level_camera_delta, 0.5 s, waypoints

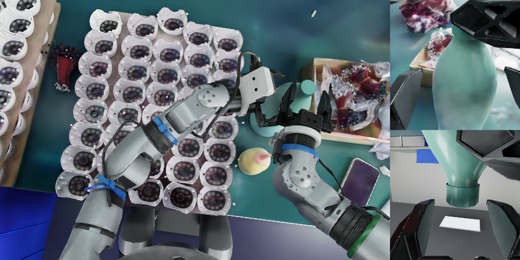R 234 457 174, 33 21 92, -94 0 34, 52. L 212 509 183, 98 14 14, 15 -3 -99, 81. Camera 714, 6 98 21, 100 -6 0

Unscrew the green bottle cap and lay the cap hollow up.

R502509507500500500499 L522510500502501501501
